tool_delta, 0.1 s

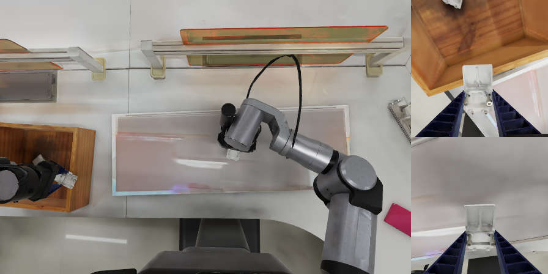R 69 904 12, -3 99 -14, 98 0 -20, 44. L -505 822 -86, 1 100 0, 40 0 92, 44. Camera 1011, -4 100 6, 100 4 0

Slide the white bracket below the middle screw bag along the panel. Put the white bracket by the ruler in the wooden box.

R494479500500500497456 L532478501500501491456
